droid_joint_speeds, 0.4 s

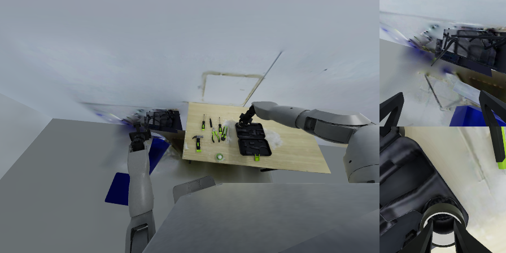R joints -50 -57 91 55 19 37 44, 505 -534 66, -10 15 -98, 79 61 1, 25. L joints -6 8 1 -97 -1 41 -1, 592 301 187, 77 11 -63, 1 -99 -16, 89. Torso joints -104. Base. Head -15 62. Camera 172 41 911, 45 -12 -88, -26 -97 0

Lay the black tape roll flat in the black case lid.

[0.02, 0.04, 0.01, -0.06, 0.03, 0.01, -0.03, 0.51, 0.00, 0.00, 0.00, 0.00, 0.00, 0.00, 0.00, 0.01, 0.000, 0.000, 0.000, 0.000, 0.00, 0.00]
